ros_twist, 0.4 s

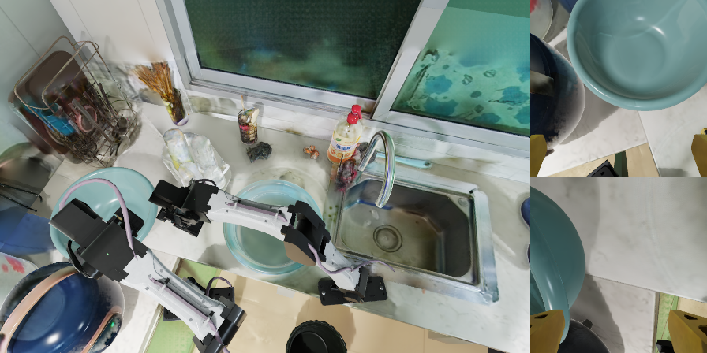R 211 268 147, 17 43 -88, -34 -81 -47, 66. L 118 384 305, 36 47 -81, 80 -60 1, 94. Camera -120 31 972, 49 -3 -87, -8 -100 -1

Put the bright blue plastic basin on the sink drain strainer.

right_twist: {linear: {x: 0.004, y: 0.110, z: -0.033}, angular: {x: 0.21, y: -0.08, z: 0.07}}
right_gripper: {position: 0.067}
left_twist: {linear: {x: -0.092, y: 0.047, z: 0.101}, angular: {x: 0.31, y: -0.16, z: 0.53}}
left_gripper: {position: 0.094}
